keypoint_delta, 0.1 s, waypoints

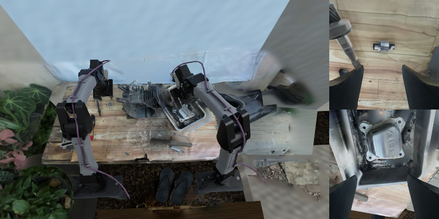R 111 783 493, -9 94 33, 90 -7 44, 75. L -342 839 571, -4 95 31, 99 1 11, 58. Camera 925, 0 86 51, 100 0 0

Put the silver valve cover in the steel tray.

done
